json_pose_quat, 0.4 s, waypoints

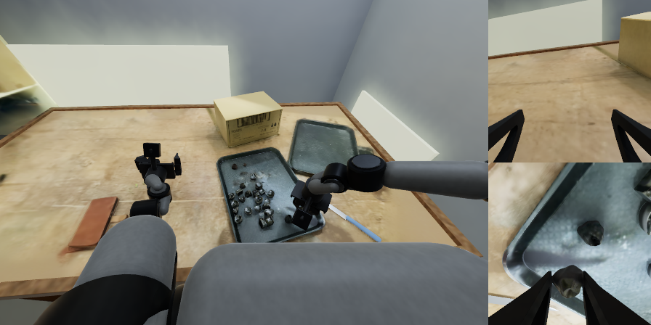R 323 -134 56, 0 0 -100, 54 84 0, 30. L 502 355 131, 98 15 -12, 13 -98 -15, 89. Base. Camera 64 62 550, 69 0 -72, 0 -100 0
{"right": {"position": [0.323, -0.134, 0.056], "rotation": [0.002, 0.284, 0.959, 0.001], "gripper": 0.030}, "left": {"position": [0.502, 0.355, 0.131], "rotation": [0.100, -0.749, 0.002, -0.655], "gripper": 0.089}, "base": [0.000, 0.000, 0.000]}

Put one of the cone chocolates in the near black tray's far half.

{"right": {"position": [0.465, -0.061, 0.057], "rotation": [0.001, 0.297, 0.955, -0.009], "gripper": 0.008}}
